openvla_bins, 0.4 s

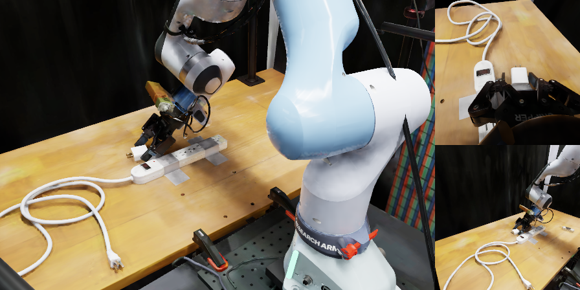R -209 19 1233, -68 73 12, -39 -49 78, 66. Camera 726, 0 -83 -56

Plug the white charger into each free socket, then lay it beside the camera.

127 130 128 128 128 128 191
